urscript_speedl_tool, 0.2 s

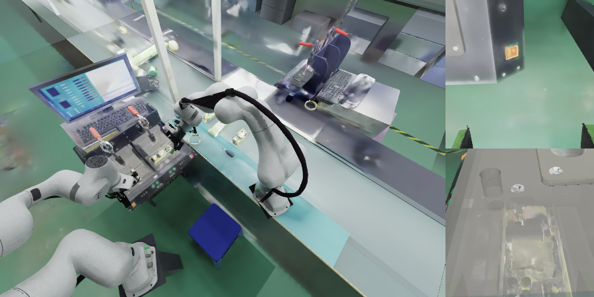R -367 996 618, -63 41 -66, -72 1 69, 87. L -509 923 265, -13 98 -13, 74 1 -68, 88. Camera 1035, 0 85 53, 100 0 0

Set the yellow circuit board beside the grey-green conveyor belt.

speedl(in_tool([0.001, -0.001, -0.002, 0.00, 0.00, 0.00]), a=5) # right
rq_move(0) # right
speedl(in_tool([0.000, 0.000, 0.000, 0.00, 0.00, 0.00]), a=5) # left
rq_move(1) # left
